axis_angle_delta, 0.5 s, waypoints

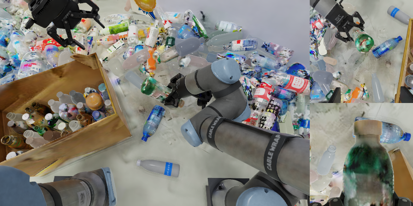R 401 -52 281, 13 54 -83, -97 24 1, 58. L 476 175 534, -5 -52 -85, -55 73 -41, 87. Camera 87 -17 961, 38 1 -93, 1 -100 0

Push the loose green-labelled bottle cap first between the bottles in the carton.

right position: 8.8 7.0 14.5; rotation: 0.87 -0.16 0.47 17.8; gripper: 1.9
left position: 2.5 -6.0 1.5; rotation: -0.59 0.48 0.65 13.7; gripper: 8.8
